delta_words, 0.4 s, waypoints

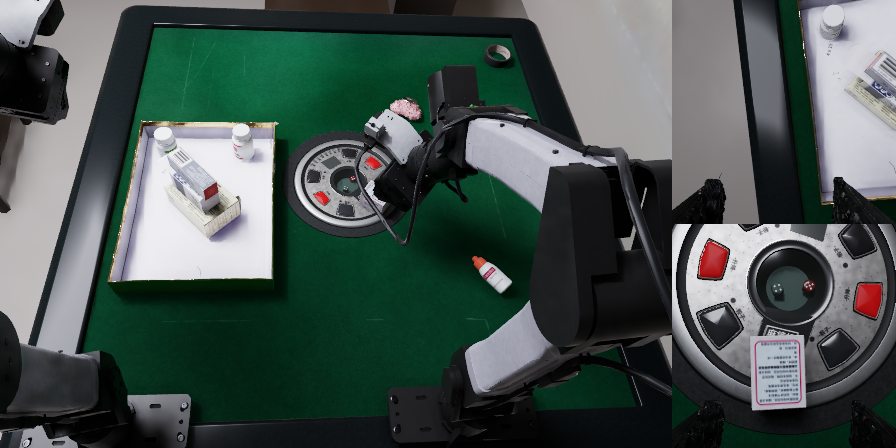R 134 621 465, -32 88 35, 60 -9 80, 58. L -300 419 398, -8 90 42, 99 12 -7, 50. Camera 704, 6 85 52, 100 -7 0

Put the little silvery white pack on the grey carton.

R up 1 away 1 tipaway 0 L right 7 up 20 near 14 tipaway 4 ccw 6 tipright 8 close 1
